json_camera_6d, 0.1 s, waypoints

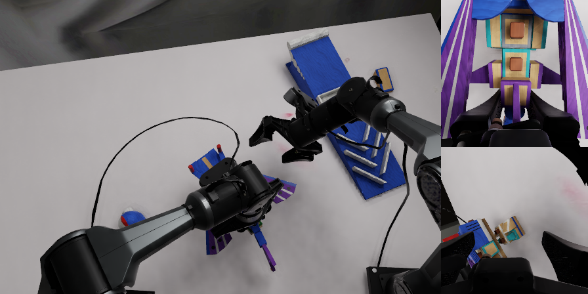R 114 4 790, -63 40 67, 78 36 52, 99. L 56 141 730, 6 36 93, 80 -58 17, 31. Camera 843, -10 -41 -91
{"right": {"position": [0.114, 0.004, 0.790], "rotation": [0.036, -0.844, 0.535, 0.776, 0.361, 0.517], "gripper": 0.099}, "left": {"position": [0.056, 0.141, 0.730], "rotation": [-0.601, -0.730, 0.327, 0.797, -0.579, 0.172], "gripper": 0.031}}

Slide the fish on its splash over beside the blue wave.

{"right": {"position": [0.104, 0.013, 0.791], "rotation": [-0.013, -0.834, 0.551, 0.750, 0.357, 0.558], "gripper": 0.099}, "left": {"position": [0.056, 0.141, 0.730], "rotation": [-0.597, -0.731, 0.329, 0.799, -0.576, 0.170], "gripper": 0.000}}
